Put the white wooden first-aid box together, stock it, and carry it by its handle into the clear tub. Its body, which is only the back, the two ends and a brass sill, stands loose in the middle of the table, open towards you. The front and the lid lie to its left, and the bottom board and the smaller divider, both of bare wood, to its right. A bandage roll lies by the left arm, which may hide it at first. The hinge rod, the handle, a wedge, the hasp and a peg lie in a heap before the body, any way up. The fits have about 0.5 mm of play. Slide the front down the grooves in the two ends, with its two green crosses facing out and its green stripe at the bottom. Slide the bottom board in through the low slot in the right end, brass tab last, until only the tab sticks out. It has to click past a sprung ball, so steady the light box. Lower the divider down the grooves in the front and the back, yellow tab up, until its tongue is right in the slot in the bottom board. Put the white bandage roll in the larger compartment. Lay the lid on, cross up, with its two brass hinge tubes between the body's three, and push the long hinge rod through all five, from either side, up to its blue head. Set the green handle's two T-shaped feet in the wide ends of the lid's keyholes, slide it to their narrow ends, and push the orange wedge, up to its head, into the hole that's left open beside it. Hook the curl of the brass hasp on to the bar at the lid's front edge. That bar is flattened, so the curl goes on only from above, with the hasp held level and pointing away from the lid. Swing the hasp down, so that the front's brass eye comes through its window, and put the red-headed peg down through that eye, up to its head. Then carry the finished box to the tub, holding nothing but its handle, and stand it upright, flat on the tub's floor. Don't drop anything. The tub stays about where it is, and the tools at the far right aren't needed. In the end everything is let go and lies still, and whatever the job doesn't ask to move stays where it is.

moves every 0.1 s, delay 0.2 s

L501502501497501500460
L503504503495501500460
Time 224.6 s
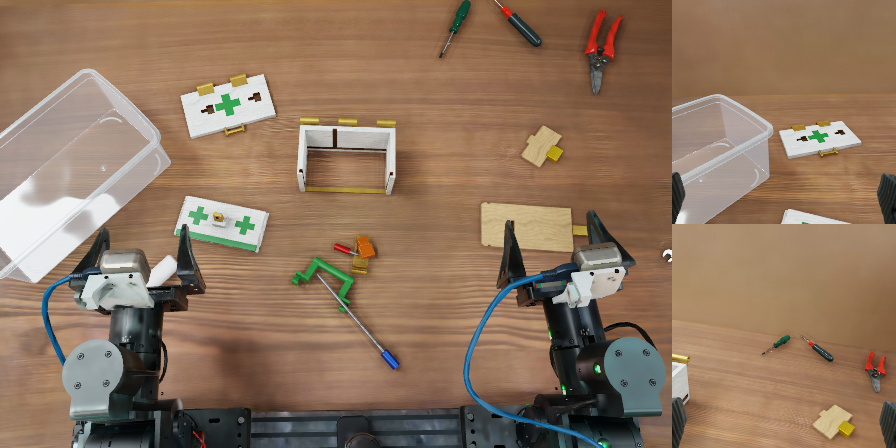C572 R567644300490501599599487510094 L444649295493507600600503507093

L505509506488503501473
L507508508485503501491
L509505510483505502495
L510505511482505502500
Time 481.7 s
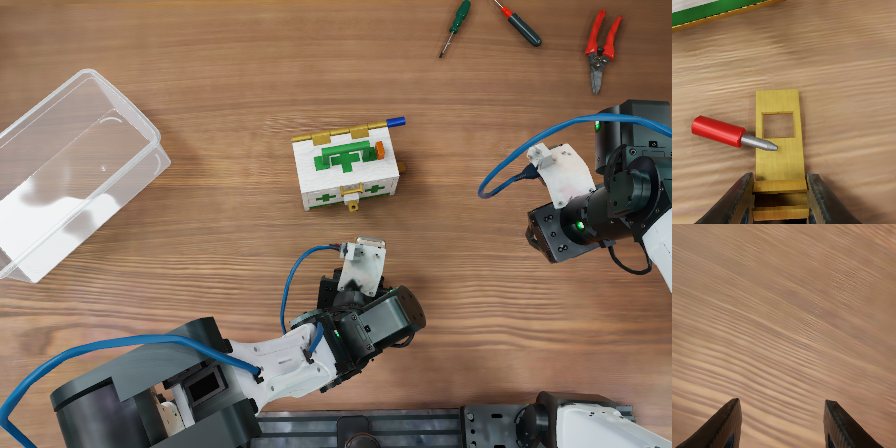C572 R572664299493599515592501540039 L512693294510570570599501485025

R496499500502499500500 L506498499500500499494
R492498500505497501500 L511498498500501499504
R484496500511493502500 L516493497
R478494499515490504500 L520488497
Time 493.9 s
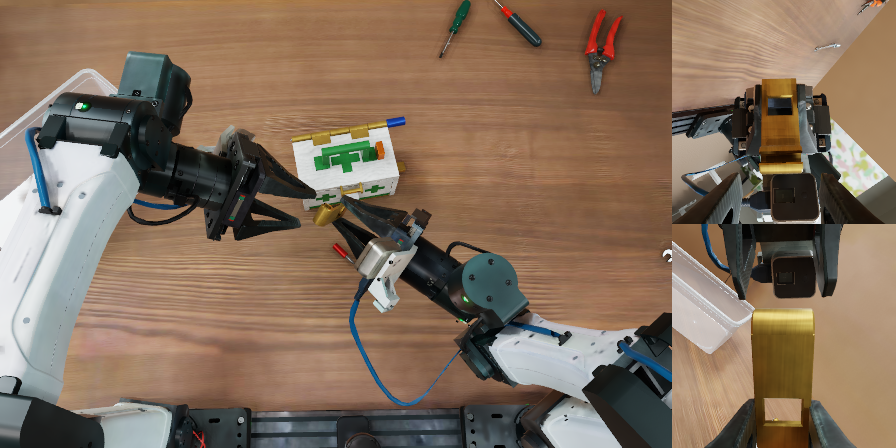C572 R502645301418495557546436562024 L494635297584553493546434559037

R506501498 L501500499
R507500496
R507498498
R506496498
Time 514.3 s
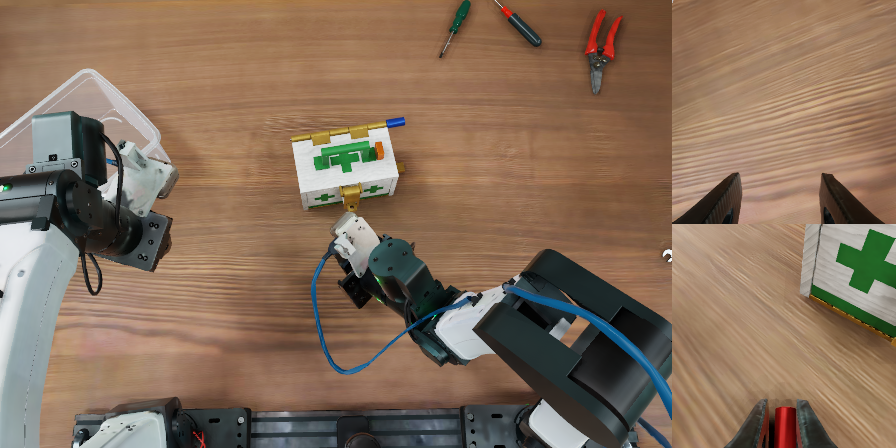C572 R501694303441558556568500573009 L443661295504598517596501471037

R502501499499500500495
R502501499499500500495
R501498497499500500504
R500494496
R497489490
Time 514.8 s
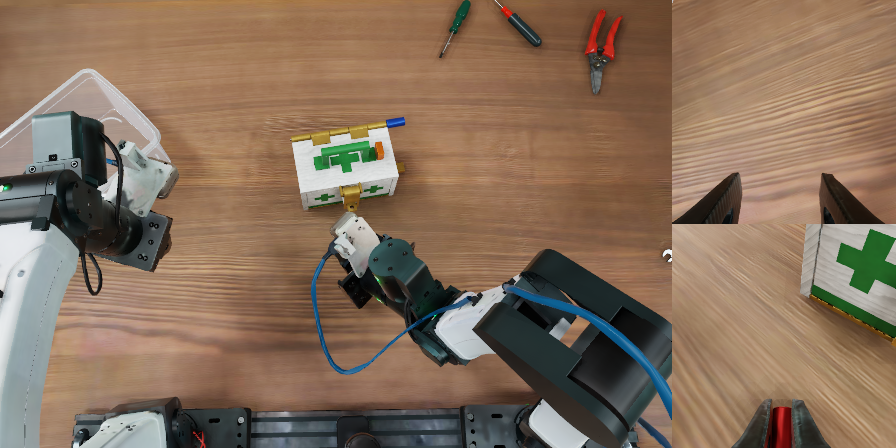C572 R501694303441558556568500573009 L443661295504598517596501471037

R494485485
R491487484
R489489487503500503500
R491492490502501503500
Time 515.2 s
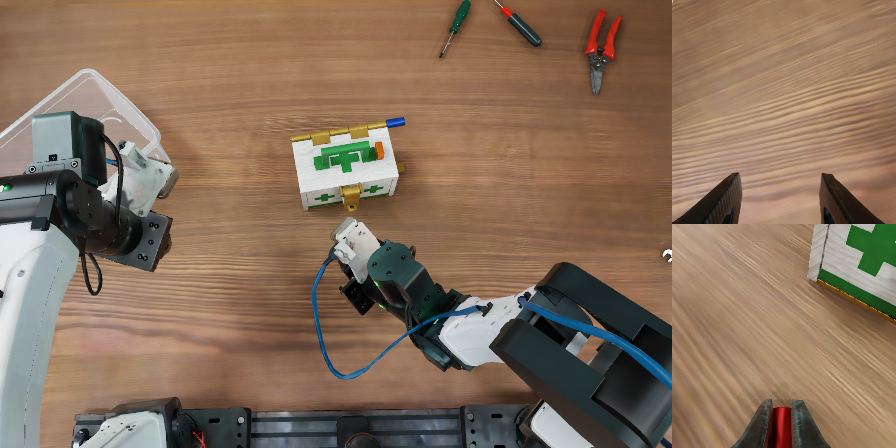C572 R501694299442561554568499574009 L443661295504598517596501471037

R491492492502502504500
R492491495502502504500
R493494497502501504500
R494496499502501504500
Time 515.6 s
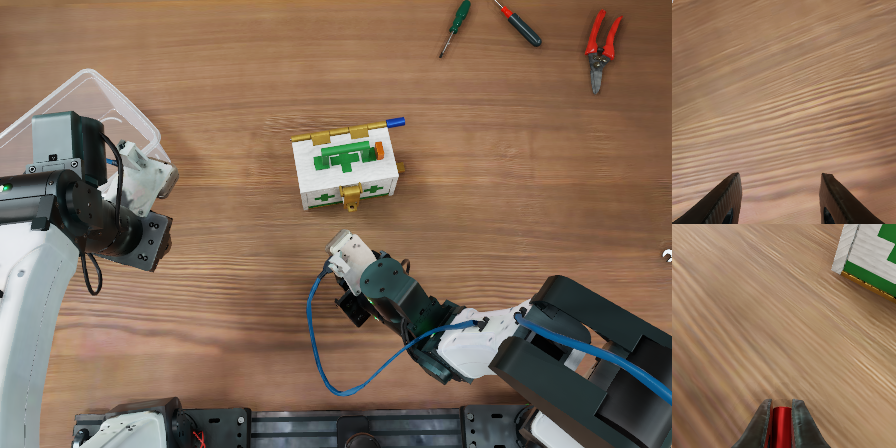C572 R500694296443562554568499574009 L443661295504598517596501471037

R494499498502501504500
R495503497
R496504497
R496501499
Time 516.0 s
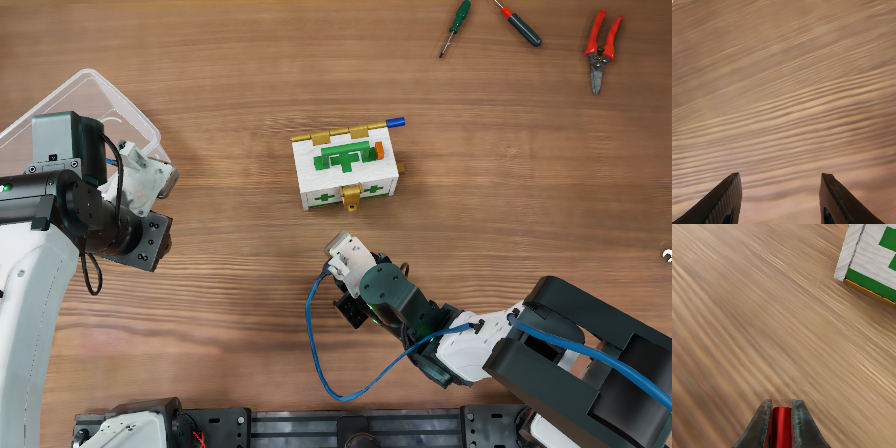C572 R500694295441559555568499573009 L443661295504598517596501471037

R496501498
R496501498
R496501498
R496501498
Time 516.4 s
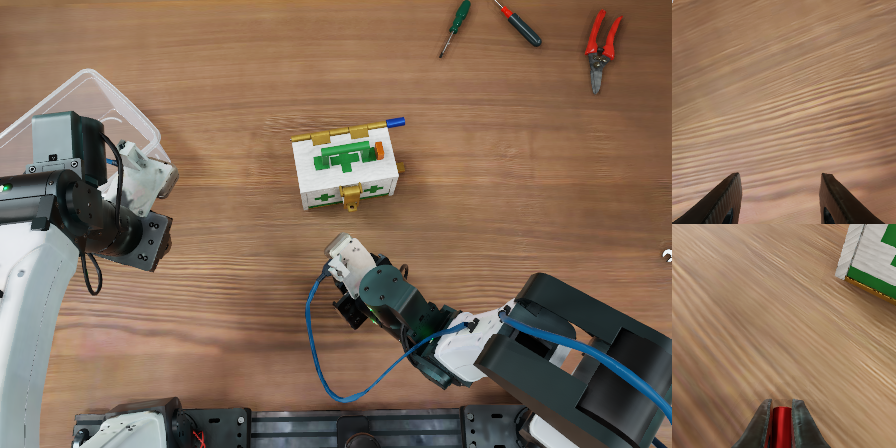C572 R499694296441559556568499573009 L443661295504598517596501471037

R497501498
R498501498
R498501498
R498501498
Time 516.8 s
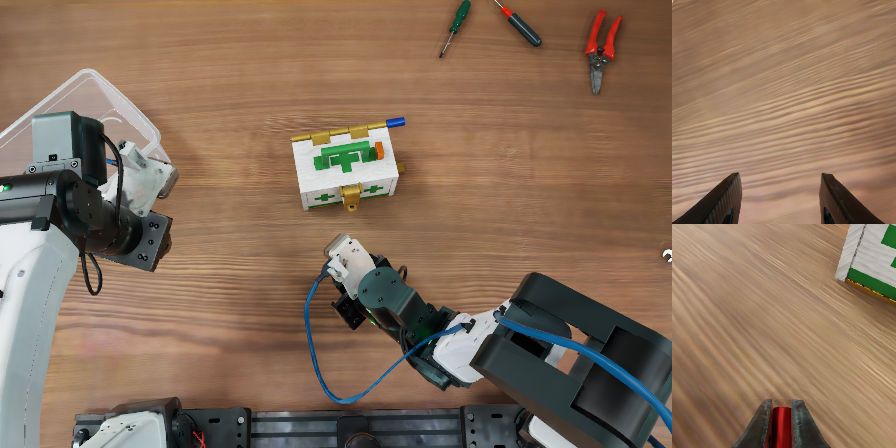C572 R499694296441558557569499572009 L443661295504598517596501471037

R498501498
R499501498
hold
R499501499499499500522 L505502500499498500494
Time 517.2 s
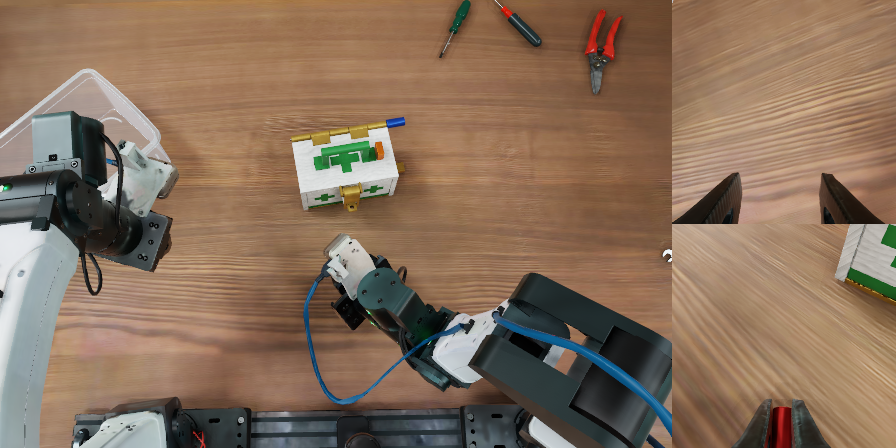C572 R499694296442558557569499572009 L443661295504598517596501471037

R499501499499499500522 L511503500498496500494
R500498498499499500513 L521508500496489499495
R500496498 L529512500494483499500
R502489496 L534516499492477499500
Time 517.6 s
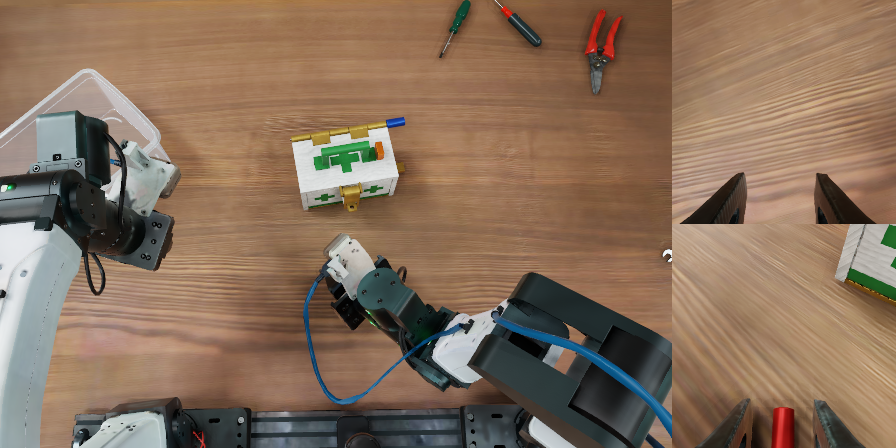C572 R499694296441558557570499572029 L446661295505598517596500472032

R504481495 L536518498491473499500
R506474494 L537519498491470499500
R506467494503500503500 L536519499491469499500
R510465500503502503500 L536518499492468499500
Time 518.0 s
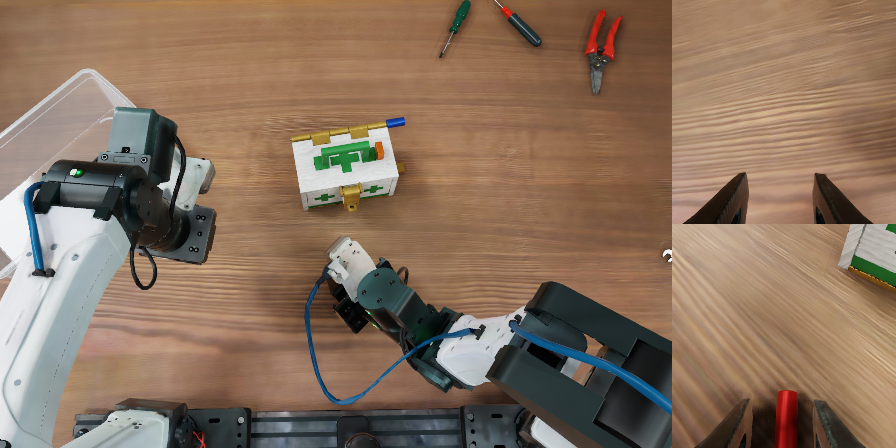C572 R501694293444563554569499573029 L459666295506599509599495490031

R516468504501504502500 L537516500492468500500
R528471508497506500500 L536513501493470500500
R536471512495508499500 L534510504494472499500
R531469515497507500500 L529505507497476499500
